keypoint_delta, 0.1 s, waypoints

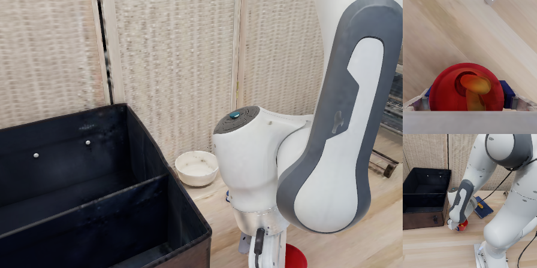R 136 510 412, 30 95 -8, -23 -1 -97, 78. Camera 559, 0 50 87, 100 0 0

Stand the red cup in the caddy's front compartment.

R499499501497499489504500515
